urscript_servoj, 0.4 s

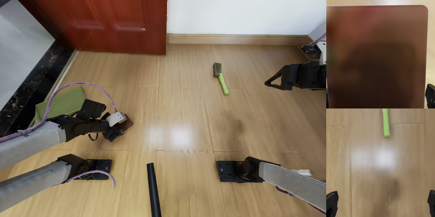R joints -13 76 91 -78 -6 -10, 281 -395 305, 46 1 -89, -1 -100 -2, 90. L joints -17 72 25 -28 11 31, 196 258 28, 20 -26 -94, -77 -64 1, 88. Camera 64 3 567, 42 1 -91, 1 -100 0
servoj([-0.2203, 1.3231, 1.5807, -1.3665, -0.1099, -0.1803]) # right
rq_move(0) # right
servoj([-0.2929, 1.2498, 0.4352, -0.4807, 0.1903, 0.5497]) # left
rq_move(3) # left

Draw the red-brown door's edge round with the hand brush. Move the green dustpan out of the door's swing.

servoj([-0.2931, 1.2370, 0.4353, -0.4817, 0.1888, 0.5491]) # left
rq_move(0) # left
